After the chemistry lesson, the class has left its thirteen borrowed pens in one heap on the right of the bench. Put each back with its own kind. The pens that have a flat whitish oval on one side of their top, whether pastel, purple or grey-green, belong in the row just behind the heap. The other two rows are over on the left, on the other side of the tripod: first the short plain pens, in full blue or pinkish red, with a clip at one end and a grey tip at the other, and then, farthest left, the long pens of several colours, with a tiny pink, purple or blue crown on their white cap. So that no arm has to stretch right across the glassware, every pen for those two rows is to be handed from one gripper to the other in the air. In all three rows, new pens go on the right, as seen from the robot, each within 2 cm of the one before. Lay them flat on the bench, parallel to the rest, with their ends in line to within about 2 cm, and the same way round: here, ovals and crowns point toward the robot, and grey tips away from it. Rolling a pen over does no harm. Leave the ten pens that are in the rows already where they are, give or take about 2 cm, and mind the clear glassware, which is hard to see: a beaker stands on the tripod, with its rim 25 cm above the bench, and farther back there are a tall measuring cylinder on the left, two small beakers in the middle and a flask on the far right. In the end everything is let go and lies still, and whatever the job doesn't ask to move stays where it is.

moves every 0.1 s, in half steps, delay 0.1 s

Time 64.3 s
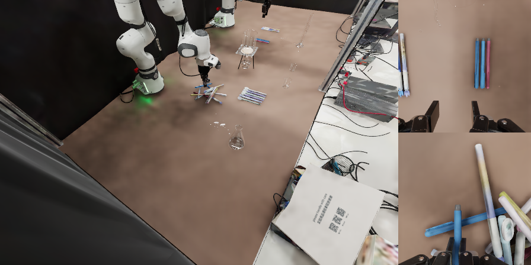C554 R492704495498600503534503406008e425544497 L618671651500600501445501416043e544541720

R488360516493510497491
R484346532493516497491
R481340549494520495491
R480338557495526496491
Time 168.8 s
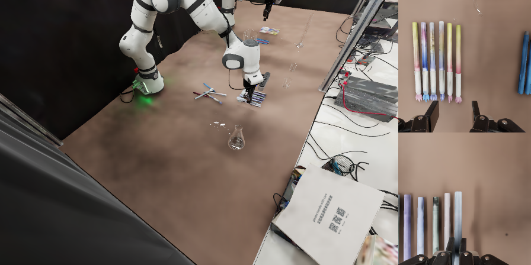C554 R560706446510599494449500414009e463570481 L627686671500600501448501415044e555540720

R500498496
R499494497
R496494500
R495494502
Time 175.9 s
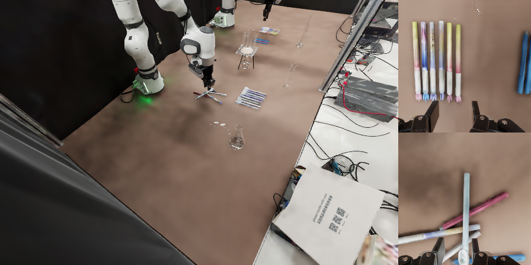C554 R495700477498600500445499584036e426544494 L627686671500600501448501415044e555540720

R492514512502508496500
R494508513502506496500
R495504511500504496500
R495504511
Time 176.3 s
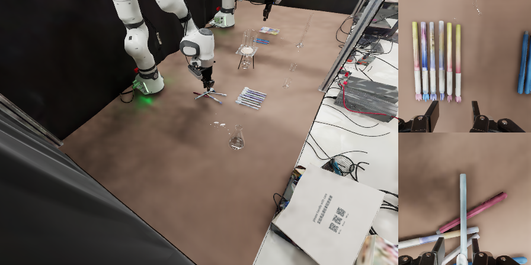C554 R495701477498600500447499585036e427544495 L627686671500600501448501415044e555540720

R492504512
R489504508
R492502503
R496498498
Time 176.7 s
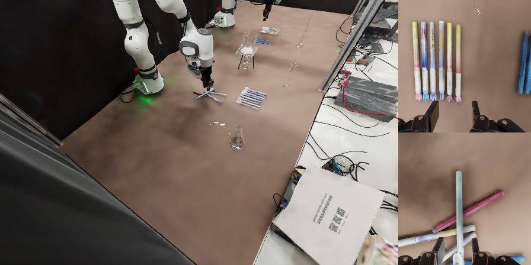C554 R495702479500600500448500585036e427544495 L627686671500600501448501415044e555540720

R499496497
R501496498
R500496500
R502496501
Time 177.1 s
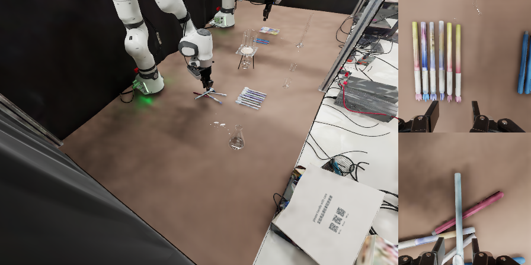C554 R494702478500600500448500585036e427544495 L627686671500600501448501415044e555540720

R502496501
R502496501
R502496501
R502496501
R500496500
R500496500
R500496500
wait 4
R499514502501498503500
R501528503501494503500
R501536503501494503500
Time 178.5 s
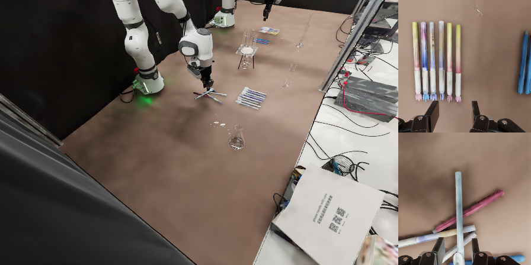C554 R495702478500600500448500586036e427544495 L627686671500600501448501415044e555540720

R501544503501494503500
R502548501499494502500
R503548499499494502500
R504544497499494502500
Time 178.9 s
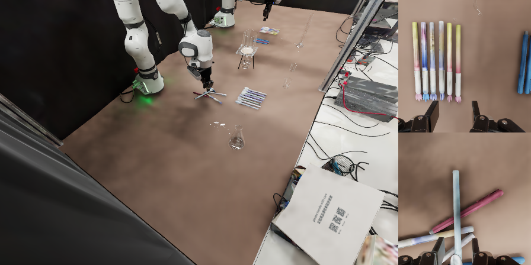C554 R494704479500600501448499585036e429545495 L627686671500600501448501415044e555540720

R504540497
R504534495
R505532494
R506528492
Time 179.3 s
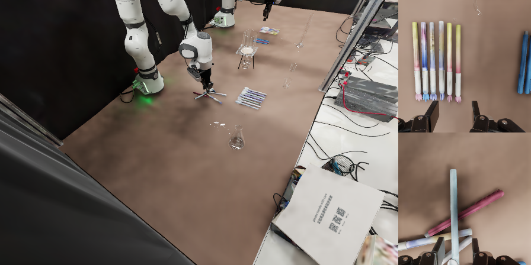C554 R494707480500600501447499585036e432546496 L627686671500600501448501415044e555540720

R506528492
R506526492
R506524492
R506524492
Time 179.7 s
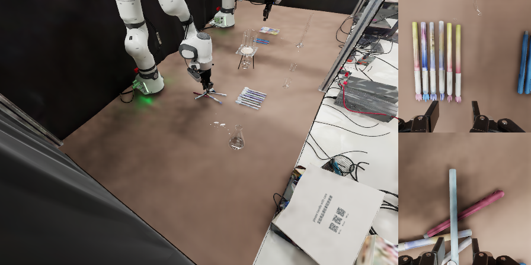C554 R494707480500600501447499585036e433546496 L627686671500600501448501415044e555540720

R506524492
R506522492
R508518493
R507510495499500502464
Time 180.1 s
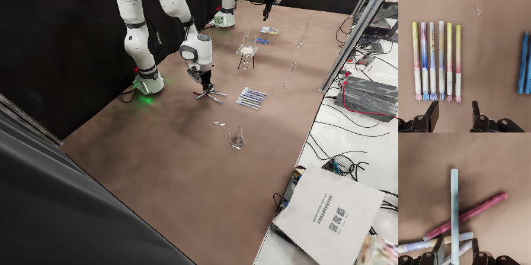C554 R494710479500600501446499584036e435547496 L627686671500600501448501415044e555540720

R505504498500500500464
R502498501500500500464
R499494502500500500480
R497494501500500500490
